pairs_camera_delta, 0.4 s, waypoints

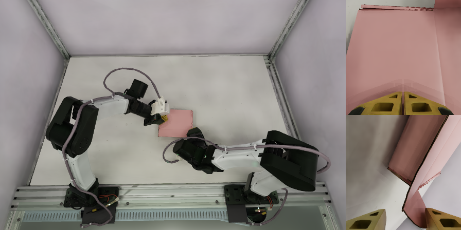R 101 82 869, 4 -46 89, -42 -81 -40, 32. L -34 20 901, 76 34 55, -2 86 -50, 0. Camera 852, 0 -49 -87

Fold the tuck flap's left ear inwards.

R: position x=-1 y=-5 z=-5 rotation rx=+9.3 ry=-8.0 rz=+13.7 grip=-4 | L: position x=+0 y=-1 z=+0 rotation rx=+0.0 ry=-0.2 rz=-0.4
